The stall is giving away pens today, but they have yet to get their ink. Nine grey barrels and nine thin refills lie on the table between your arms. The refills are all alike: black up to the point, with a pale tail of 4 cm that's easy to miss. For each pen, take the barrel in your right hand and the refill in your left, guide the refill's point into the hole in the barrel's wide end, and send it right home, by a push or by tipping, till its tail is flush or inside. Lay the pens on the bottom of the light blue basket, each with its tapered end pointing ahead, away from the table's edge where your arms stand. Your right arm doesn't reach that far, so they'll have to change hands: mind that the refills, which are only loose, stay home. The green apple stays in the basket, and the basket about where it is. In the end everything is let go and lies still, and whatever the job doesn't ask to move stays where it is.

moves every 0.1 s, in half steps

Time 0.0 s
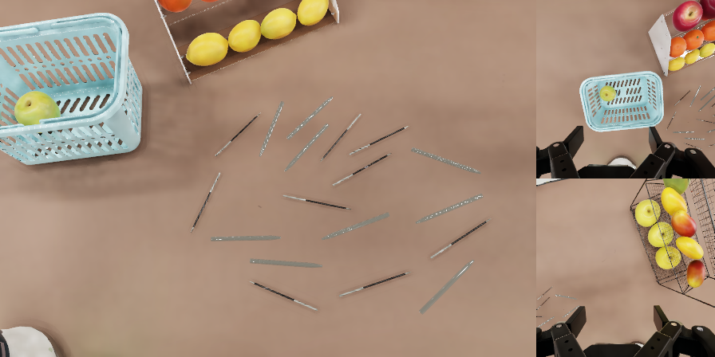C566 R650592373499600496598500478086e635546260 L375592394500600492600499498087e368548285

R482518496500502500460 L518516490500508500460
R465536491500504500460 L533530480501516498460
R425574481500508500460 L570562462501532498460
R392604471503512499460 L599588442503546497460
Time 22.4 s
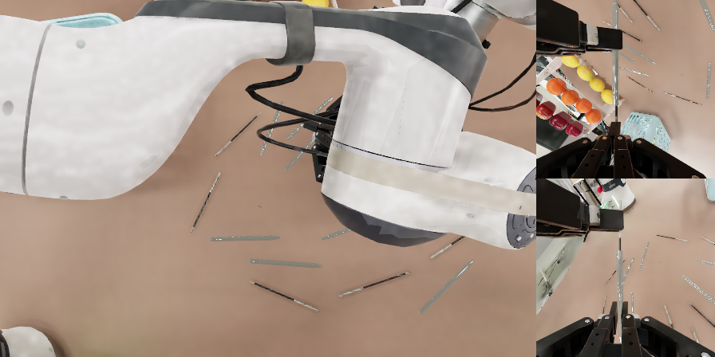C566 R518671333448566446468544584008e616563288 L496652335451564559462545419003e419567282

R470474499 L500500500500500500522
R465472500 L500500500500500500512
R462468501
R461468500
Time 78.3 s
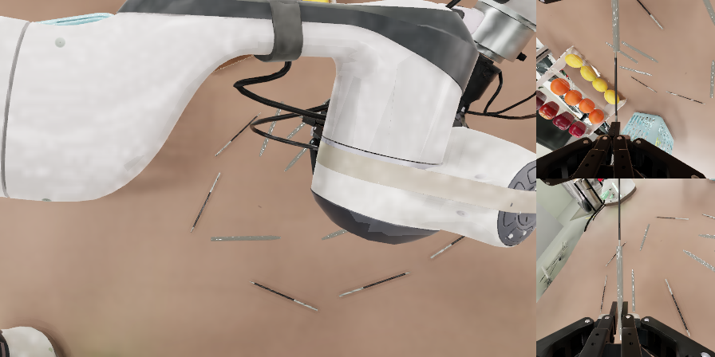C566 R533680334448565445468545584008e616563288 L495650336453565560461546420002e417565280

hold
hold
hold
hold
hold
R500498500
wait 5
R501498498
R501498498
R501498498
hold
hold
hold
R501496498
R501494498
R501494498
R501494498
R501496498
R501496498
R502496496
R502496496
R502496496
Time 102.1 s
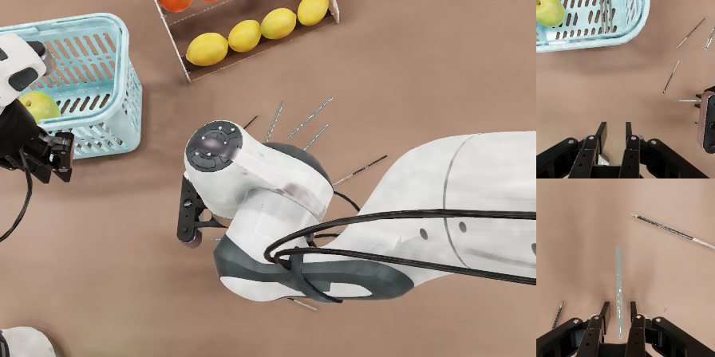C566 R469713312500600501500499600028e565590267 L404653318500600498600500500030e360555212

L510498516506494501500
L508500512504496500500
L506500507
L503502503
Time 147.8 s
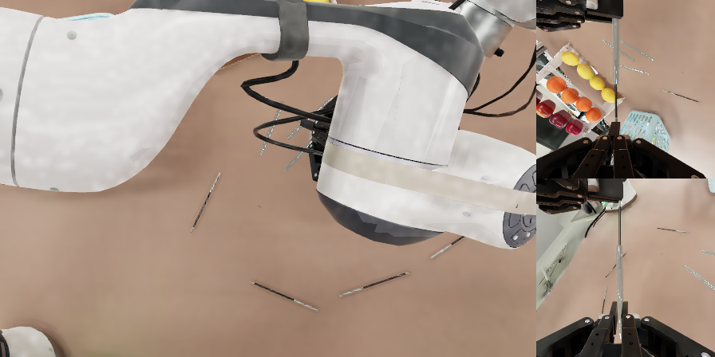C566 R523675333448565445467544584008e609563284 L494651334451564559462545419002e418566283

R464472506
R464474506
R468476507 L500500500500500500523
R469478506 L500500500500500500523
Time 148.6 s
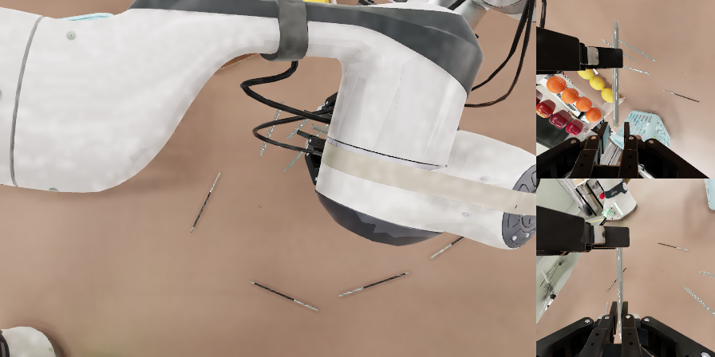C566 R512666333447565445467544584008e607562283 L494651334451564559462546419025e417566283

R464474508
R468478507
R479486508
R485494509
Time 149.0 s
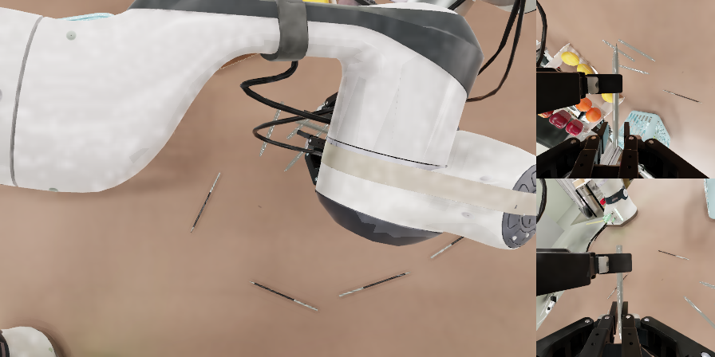C566 R508661333447565445467544584008e606562283 L494651334451564559462546419025e417566283

R491500509
R496506509
R499508508
R499510508
R499510508
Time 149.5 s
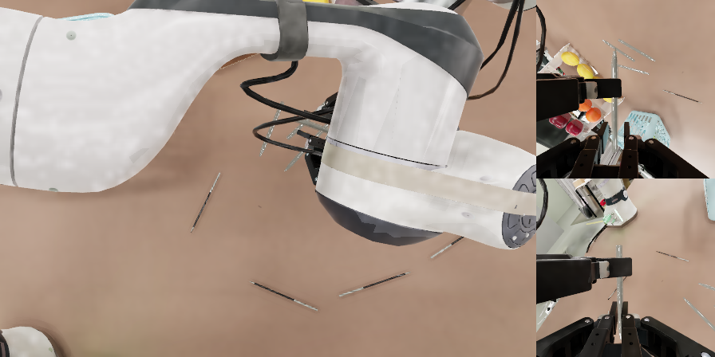C566 R507660333447565445467544584008e606562282 L494651334451564559462546419025e417566283

R499510508
R497508507
R498508505
R498504504
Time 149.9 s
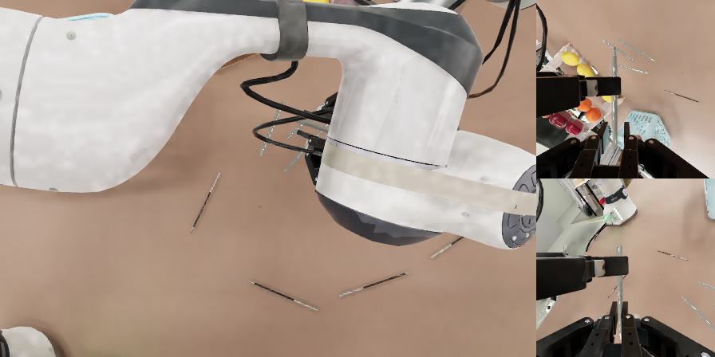C566 R507661334448565445467544584008e605563283 L494651334451564559462546419025e417566283

hold
hold
hold
hold
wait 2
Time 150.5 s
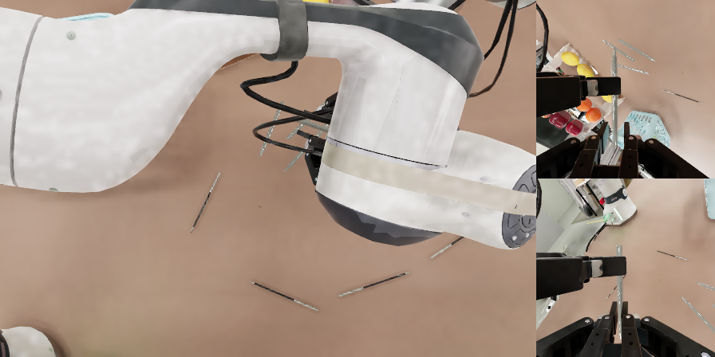C566 R507662334448565445467544583008e605564284 L494651334451564559462546419025e417566283

L500500500500500500475
L500498500500500500475
L500498500500500500478
R501498498 L498498499500500500487
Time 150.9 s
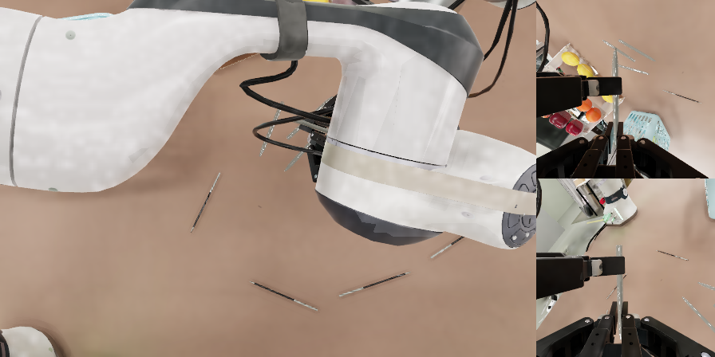C566 R507662334448565445467544583008e605564284 L494651334451564559462546419010e417566283

L498498499500500500491
L498498499500500500491
R500498500501500498521 L498498499500500500491
R500498500501500498521
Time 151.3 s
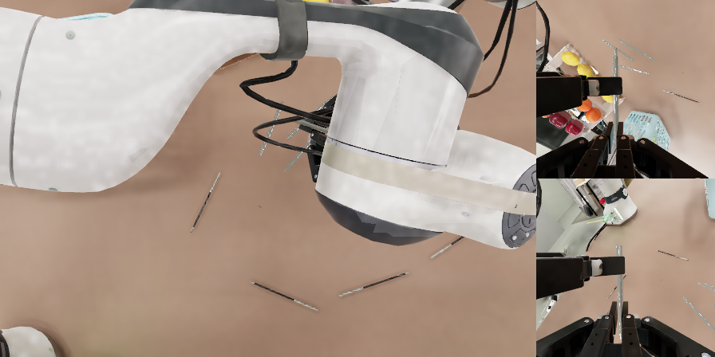C566 R507662334448565445467544583013e605564284 L494651334451564559463546419010e417566283

R520494509501500498519 L478484501
R540492518501500498511 L457472503499500497491
R579510529504510482500 L408462513497486479491
R614530534507520466500 L368454524495472458491
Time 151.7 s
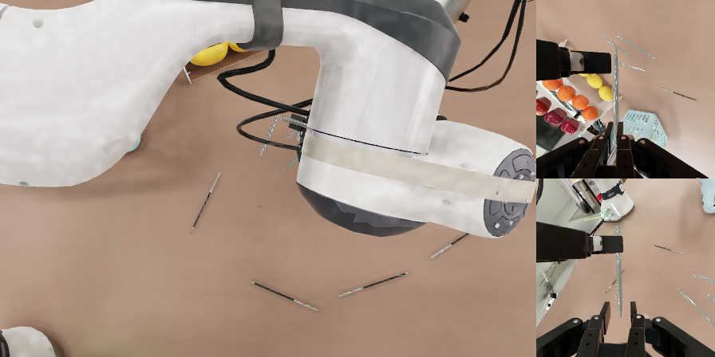C566 R512663337451569446471545584028e606563283 L489650335452568556468546417010e411561281

R637564527513534447500 L335468539491450437491
R645588515520548432500 L314482547491432423491
R645604504527558426500 L306498550490418421491
R643610495531562426500 L305510548490408425491
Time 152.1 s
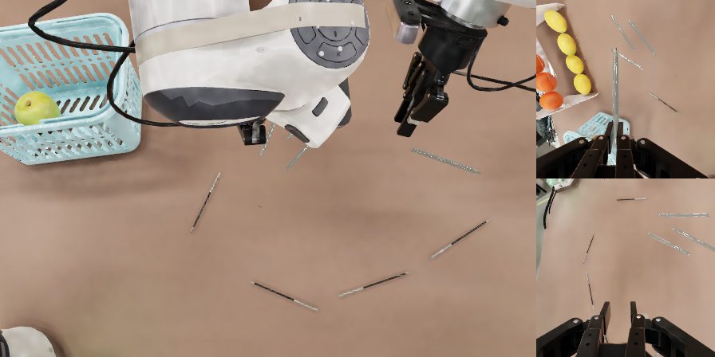C566 R534676344467587463506541591028e609558278 L466648343466588533516540410010e389547271

R642610492538566431500 L307516544489400431491
R646608494540570435500 L315520539488396440491
R635616493540566446500 L322522540486392448491
R622622492540560455500 L327522542485390456491
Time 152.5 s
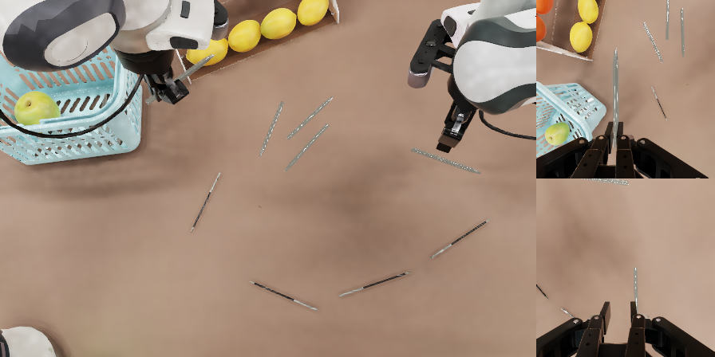C566 R552691345489598486543517588028e608555271 L439651350482597513565522428010e377543258

R584616490528540471500 L330524546484388467491
R551608490518524484500 L335524548486388474491
R522576495510512493500 L346522549486400483491
R512546503506506496500 L355520548486414487491
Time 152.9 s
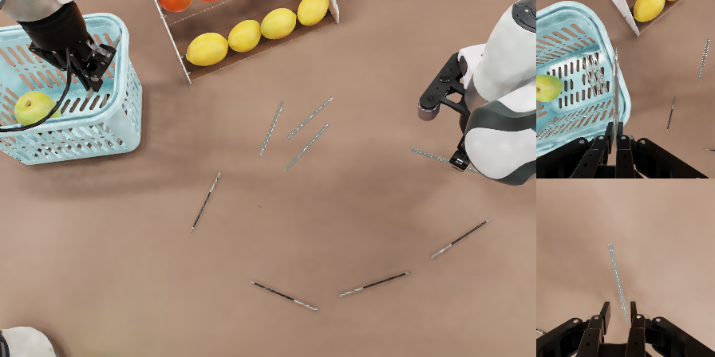C566 R562707344500600499559501581028e605557273 L407655359496600497598503481010e372543257

R506524505 L370514544488442492491
R502510505 L382512543489464495491
R500506504 L402538537492482499491
R501506503 L419564534494494499491
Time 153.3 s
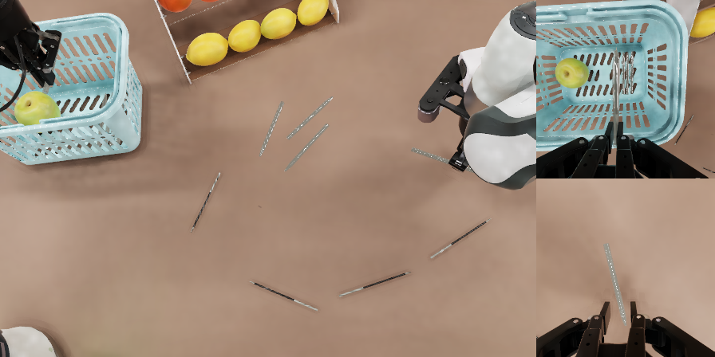C566 R562708344500600500560500580028e604558273 L389657363501600493600500504010e370543259

R502506501 L454604530
R502506501 L479638523496506500491
R503506499 L498660514497508503491
R503504499 L504670511497510503491
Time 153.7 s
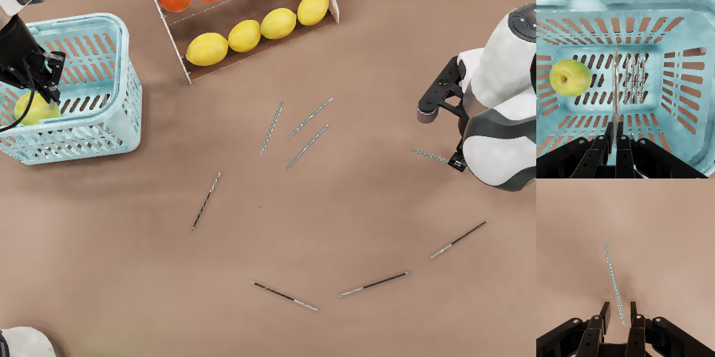C566 R562708344501600501560499580028e603558273 L382676365502600493600498507010e369544271

L506668511497510503491
L506664511497510503491
L505638513497510503491
L504614515498510504491
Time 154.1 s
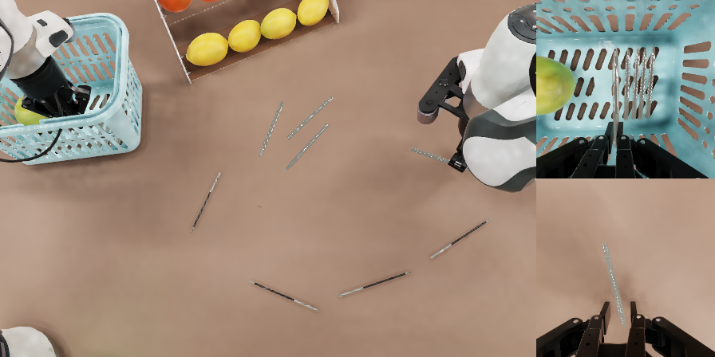C566 R562709344501600501560499580028e603558274 L382698365502600492600498506010e369549287

L503586517498508504491
L505568518498508504491
L507542519498508504491
L506526520500508504491
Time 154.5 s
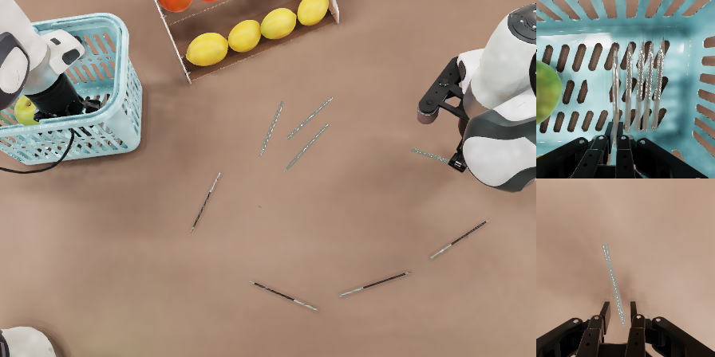C566 R562709344501600501560499580028e603558274 L382707364502600491600499506010e370553294

L508514521501506503491
L506508520501506503491
L507508519498506504491
L508508517498506504491
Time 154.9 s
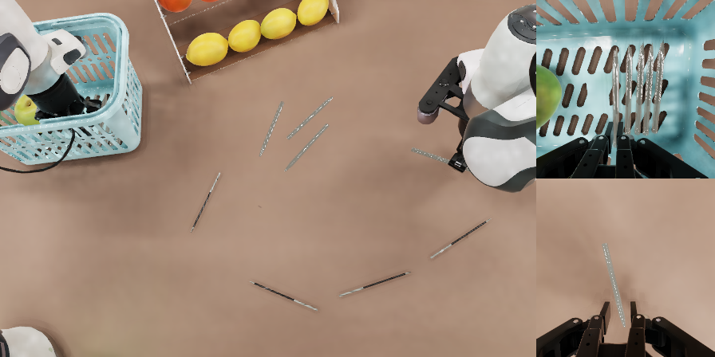C566 R562709344501600501560499580028e603558274 L382707366501600492600499505010e370553295

L507508514498506504491
L507508508
L504506502
hold
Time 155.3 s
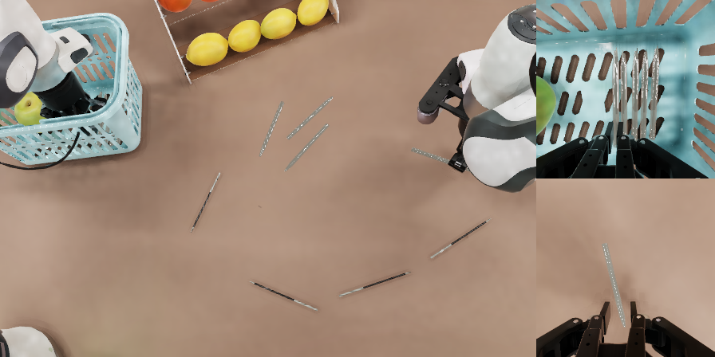C566 R562709344501600501560499580028e603558274 L383709367500600492600500502010e370554297

L497498497
L498496495
L498496495
L500496496
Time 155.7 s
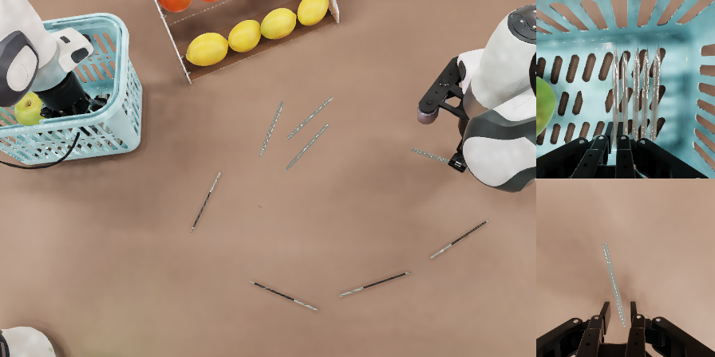C566 R562709344501600501560499580028e603558274 L383709367500600491600500502010e370555297

L500496496
L500496496
L500496496
L500496496
L500496496
L499496497
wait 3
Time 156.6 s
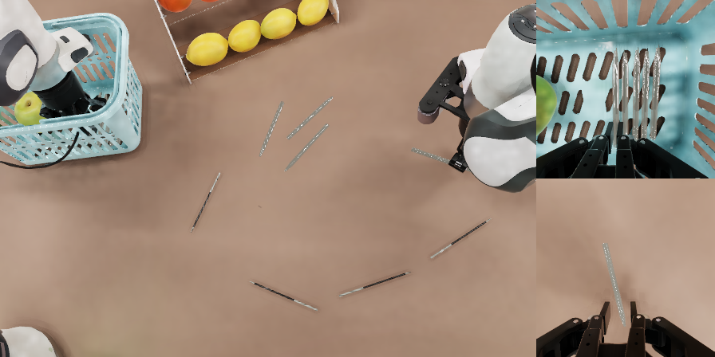C566 R563709344501600501560499580028e603558273 L383708367500600491600500502010e370554297

hold
hold
hold
hold
hold
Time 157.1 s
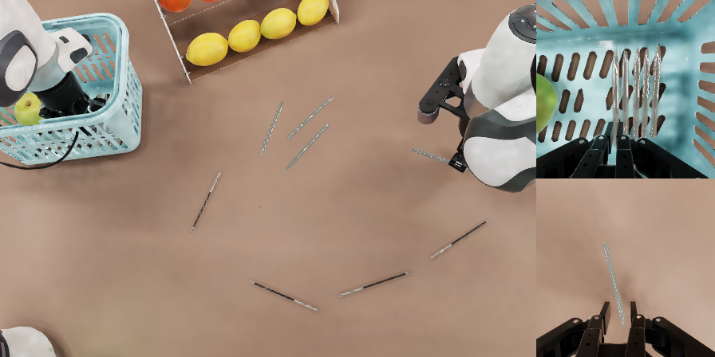C566 R563709344501600501560499580028e603558273 L383708367500600491600500502010e370554297

hold
hold
L501500503501500498514
L501500503501500498506
L501500503501500498506
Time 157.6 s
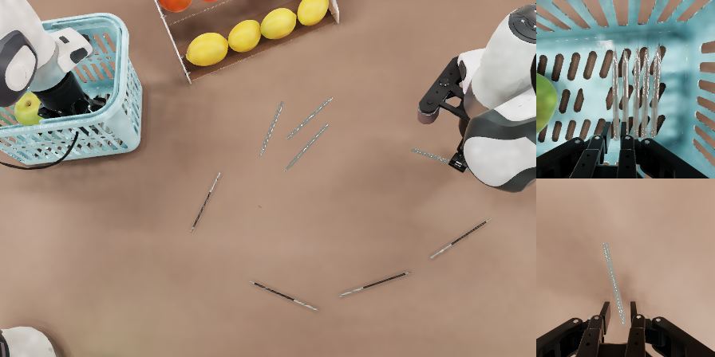C566 R563709344501600501560499580028e603558273 L383708367500600491600500502017e370554296

hold
L502472501
L502442501
L500388500
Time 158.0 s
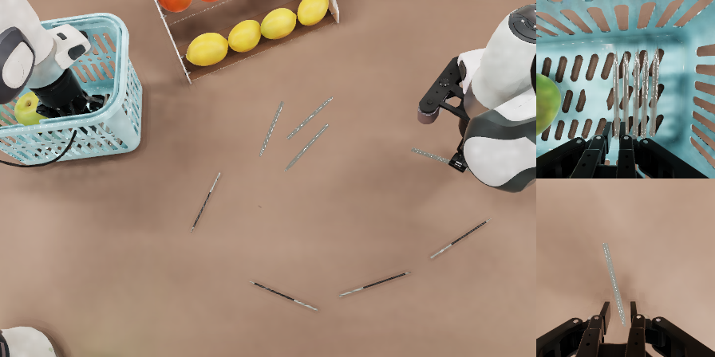C566 R563709344501600501560499580028e603558273 L383705367500600492600501503015e370552293

L502342496
L502308495
L505290494
L529296489500506496500
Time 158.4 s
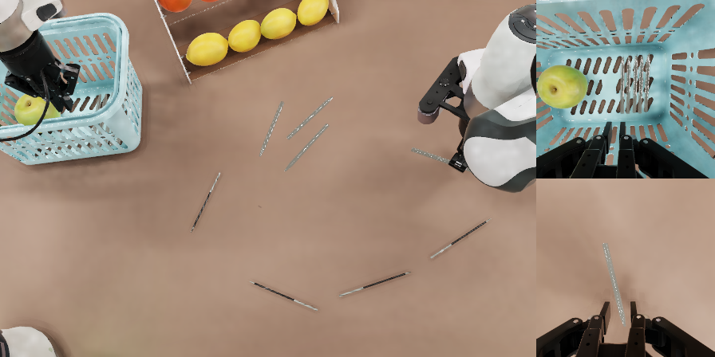C566 R563709344501600501560499580028e603558273 L382679367499600492600501504015e370546276

L555310485500512496500
L609370477502524495512
L656426470502534495512
L690474463502542495510
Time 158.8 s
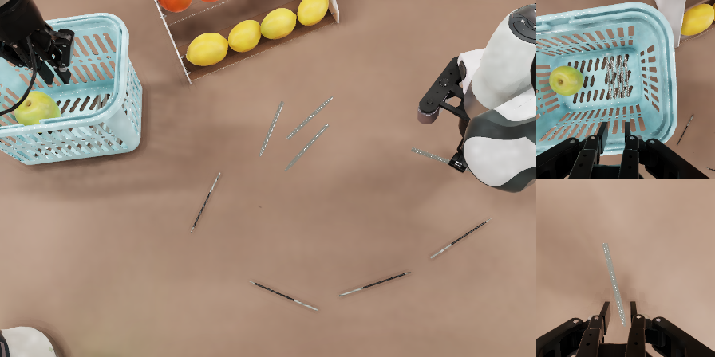C566 R563709344501600501560499580028e603558273 L396658364499600495600501494027e371543261

L703500460500546496500
L691518461500564496500
L679528469501582494500
L636542480501604492500
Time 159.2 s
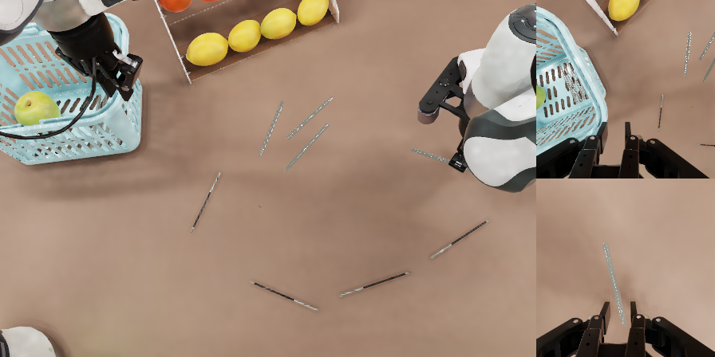C566 R563709344501600501560499580028e603558273 L423659355498600497592501461028e374543260

L599552490500616491500
L563560496500624491500
L544564496499628493500
L536566492501630494500
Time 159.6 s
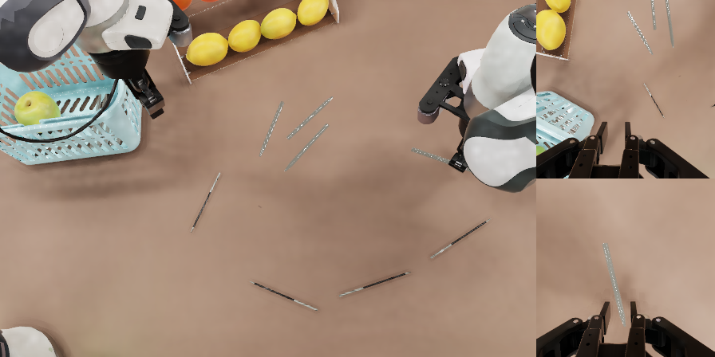C566 R563709344501600501560499580028e603558273 L432666352499600497553498416028e376543264

L536566488500632496500
L537566486502632496500
L538566484502632496500
L538566484502634496500
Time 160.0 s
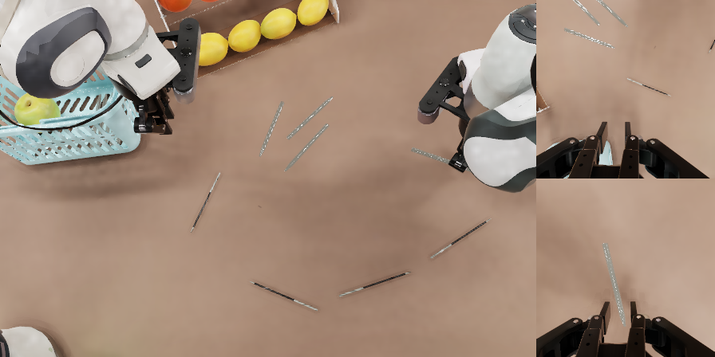C566 R563709344501600501560499580028e603558273 L436674349499600498491498400028e378544268

L539566482502634496500
L537566482502634496500
L537566482502632496500
L537566482500632496500
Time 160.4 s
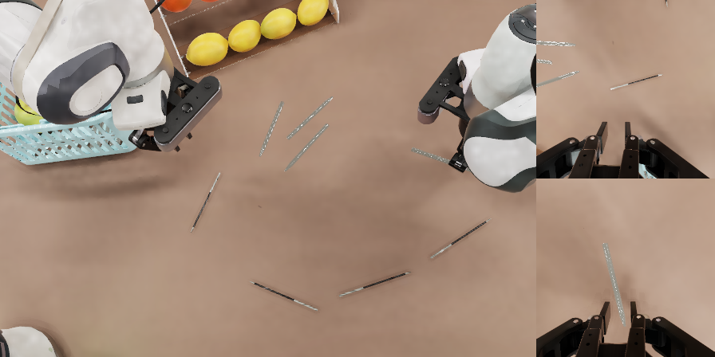C566 R563709344501600501560499580028e603558273 L439682346499600499432499426028e380545272

L537566482499632497500
L539566482501634498500
L540568481501634498500
L540574479499632497500
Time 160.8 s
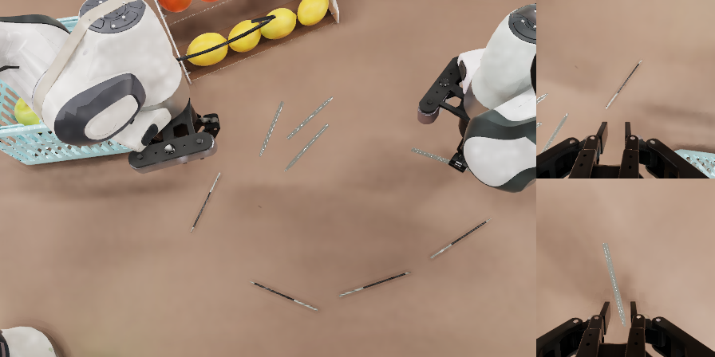C566 R563709344501600501560499580028e603558273 L443690342498600500401498483028e382547277

L540580479499628497500
L534598487499598497500
L527616493500568496500
L522594499498540495500
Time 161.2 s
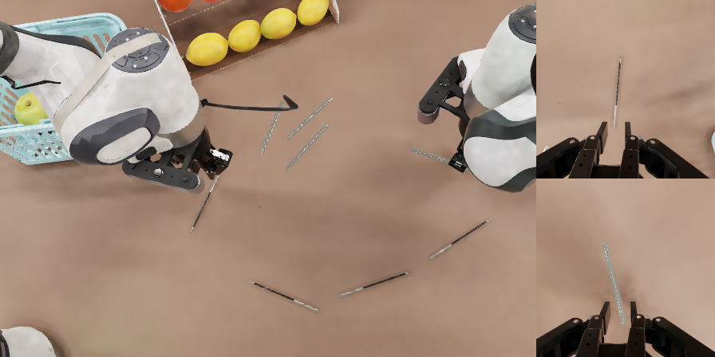C566 R563709344501600501560499580028e603558273 L446701339498600501404498529028e385551285

L517566501497522497500
L516536507497512497500
L518514513499508497500
L519506515502508496500
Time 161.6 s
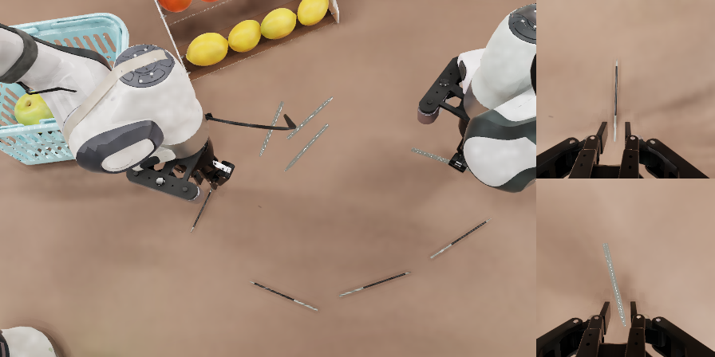C566 R562709344501600501560499580028e603558273 L446707338499600500406499534028e387554291

L518506515502506496500
L516508509
L511510505
L505508502
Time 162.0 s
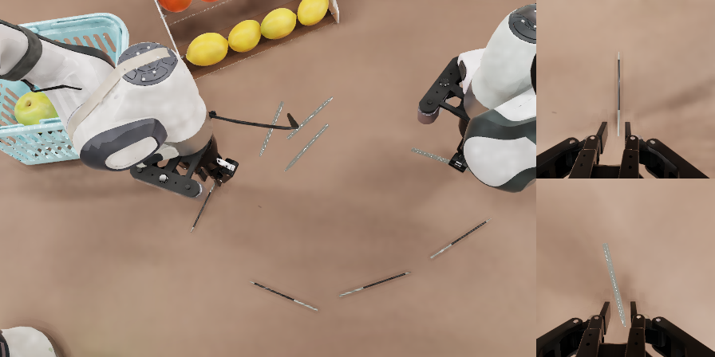C566 R563709344501600501560499580028e603558273 L448707340500600500407500536028e388554292

L502506501
hold
hold
L498496499
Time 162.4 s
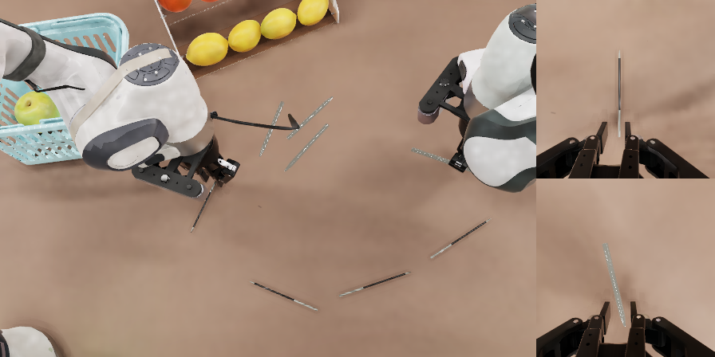C566 R563709344501600501560499580028e603558273 L448708340500600500407500536028e388555293

L498496499
L498496499
L498496499
L498496499
L498496499
L498496499
L498496499
L498496499
L498496499
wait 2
L497500497
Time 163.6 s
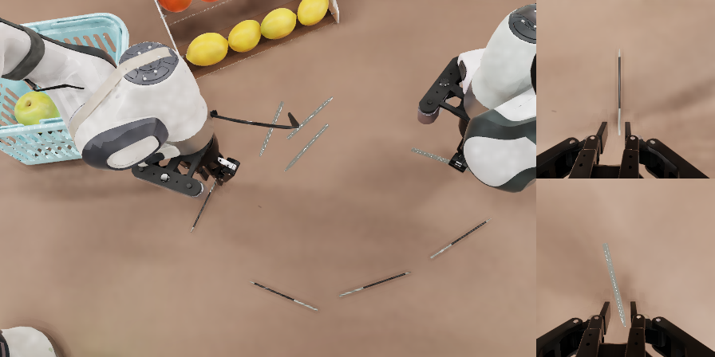C566 R563709344501600501560499580028e603558273 L448708340501600500407500536028e388555292

L497500497
L497500497
R496506500500488500500 L494510495
R493508501500476500500 L492518494499502502500
R493510501500476500500 L492518494
R491512505500474500500 L496520498
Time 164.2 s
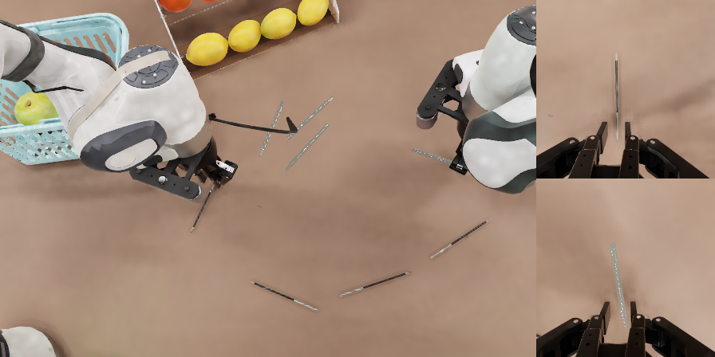C566 R562709344501600500554499584028e603558274 L447709339500600500407500537028e388555292

R490516507500470500500 L500522500
R491520509500476500500 L504524502
R493524510500486500500 L505526502
R495524511500492500500 L506524501
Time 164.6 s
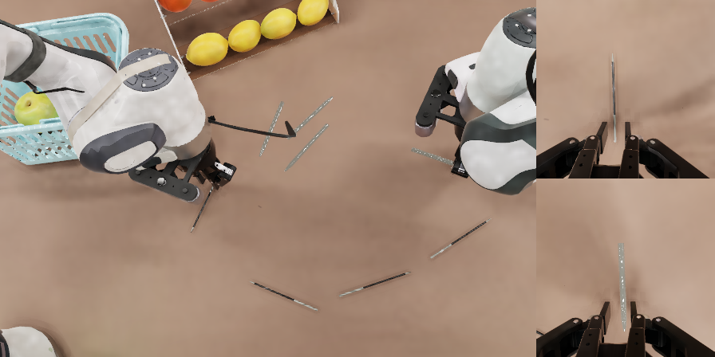C566 R561710343501600499544500590028e603559275 L446710339499600500408499539028e388555293

R495522511 L508522501
R495518511 L508522501
R495514511 L509520504
R495512511 L509520504
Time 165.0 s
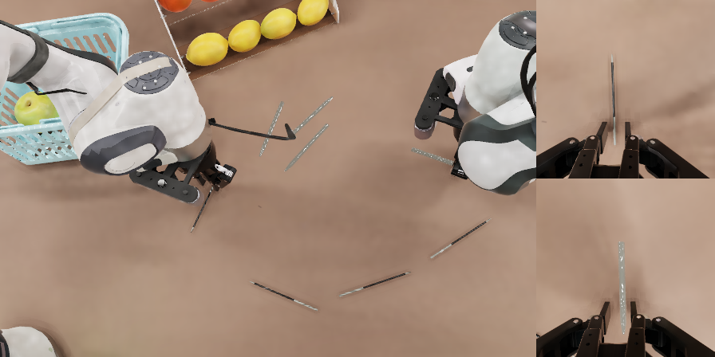C566 R561712343501600499543501590028e602560276 L446711339499600500408499539028e389556294

R493510510 L509518504
R493510510 L509516504
R493510510 L509514504
R495510511 L509514504
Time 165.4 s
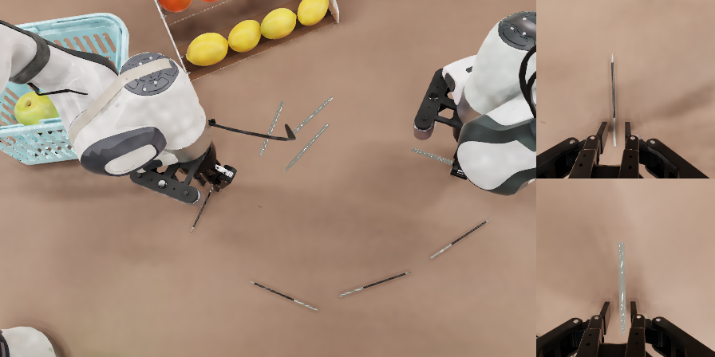C566 R561712343501600499543501590028e602560276 L446712339499600500408499538028e389556294

R496508509 L509512504
R497506507 L506510505
R497502503 L506506505
L505504504
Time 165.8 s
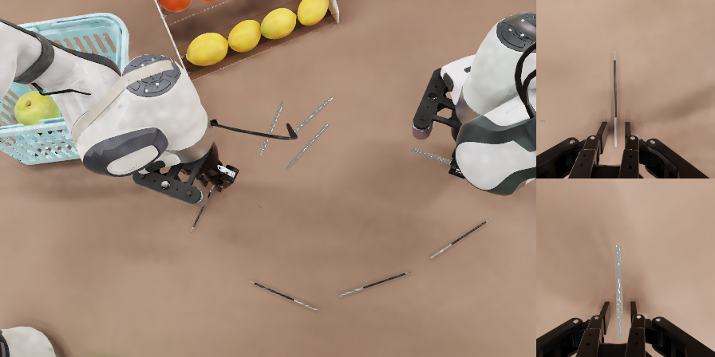C566 R561713345501600500542500591028e601561277 L447713339500600500407500537028e389557295

L502504501
L500502500
hold
hold
R501500498500502500471 L500502500498500499474
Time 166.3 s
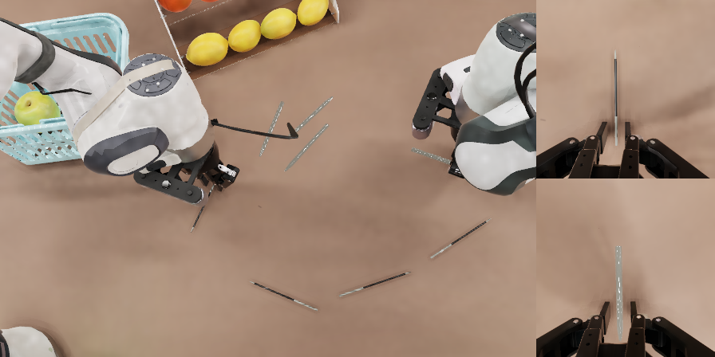C566 R561713345501600500542500591028e601561277 L447713339500600500407500537028e389557295

R501500498500502500471 L500502500498500499474
R501500498500502500474 L498502499498500499476
R503502499500502500484 L496502498497500501487
R503500499500502500492 L495502498
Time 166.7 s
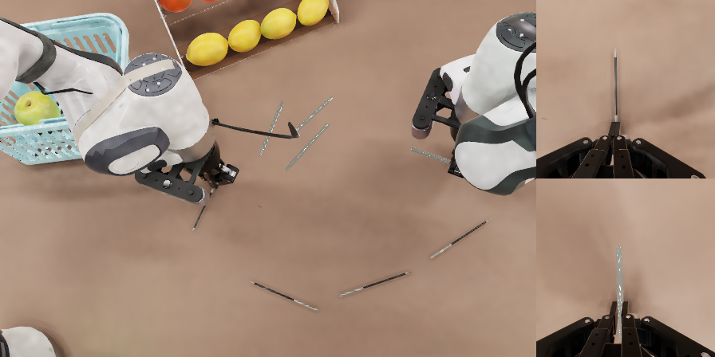C566 R560713345500600500542500591008e602561277 L448713340500600501407500537002e389557295

R503500499500500500492 L495500498
R501472498499498502492 L495470496499498502500
R497442497497496503492 L497442497499496502500
R481416485482480520492 L508386486503472503498
R478416481479478523492 L506390487503476503498
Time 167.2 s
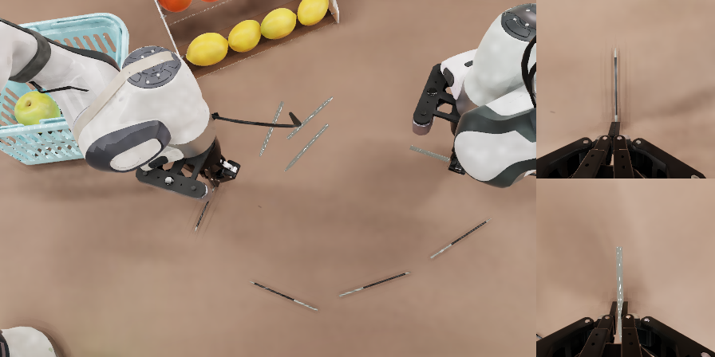C566 R559709344496600497539505592008e604559276 L450708340501600499405501531002e388555293

R462400472465462539492 L511350476507460508498
R450406464457450555492 L517326462511434509498
R433412454451438574492 L528304449517408512498
R423418456453434589492 L542304446526400512498
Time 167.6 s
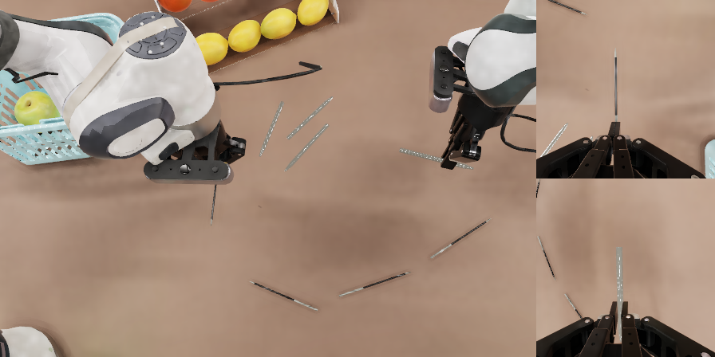C566 R552697338473592472512532594008e611557278 L455688337497600503400497498002e385548277

R443444472468452567492 L531346455524422511498
R436452476470454572492 L536362459528420511498
R449472481480466550492 L517406473522440510498
R429458483482472545492 L531418485530436511498
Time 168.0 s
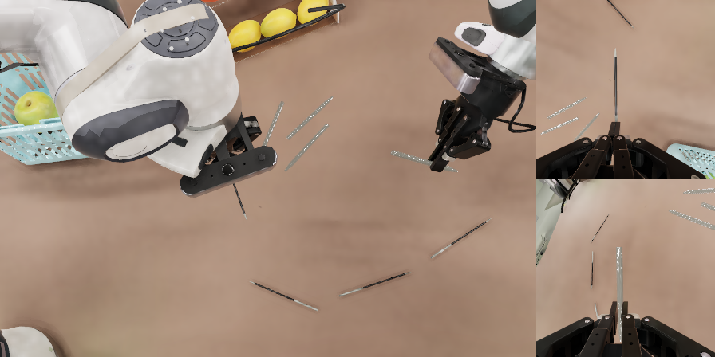C566 R544691334453575453481544588008e616560284 L462669332490599513408496461002e382544264

R446466493489482528492 L527436493530448511498
R426446493489484528492 L545430494538440513498
R447454496494488519492 L542442495533450510498
R464464497494492513492 L559442500543444513498
